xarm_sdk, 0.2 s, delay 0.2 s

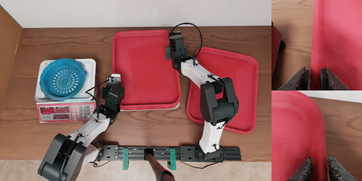R 547 -142 104, 75 -9 -65, 4 -98 17, 16. L 337 179 108, 84 13 -53, 4 -98 -17, 13. Camera 32 45 916, 31 2 -95, 1 -100 -2
right.set_servo_cartesian([546.8, -142.2, 104.4, 165.1, -47.3, 13.2])
right.set_gripper_position(154)
left.set_servo_cartesian([337.5, 179.3, 108.3, -161.9, -55.8, -12.8])
left.set_gripper_position(120)

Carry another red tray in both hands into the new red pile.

right.set_servo_cartesian([542.6, -147.4, 158.1, 165.3, -46.2, 13.0])
right.set_gripper_position(0)
left.set_servo_cartesian([337.6, 170.5, 179.2, -162.1, -55.8, -13.0])
left.set_gripper_position(0)
